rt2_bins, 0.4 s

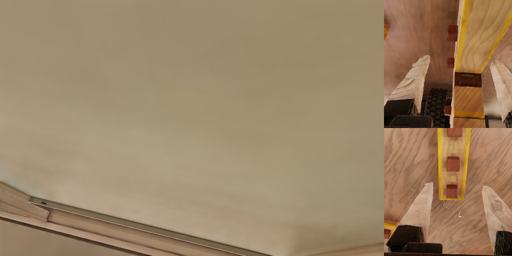R 77 -263 72, -15 -10 -98, -61 79 1, 50. L 71 -43 73, -34 1 -94, 1 -100 -1, 60. Camera 521 97 952, -45 -9 -89, -19 98 0

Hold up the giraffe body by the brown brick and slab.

0 128 128 128 128 128 128 130 130 126 134 127 128 129 99
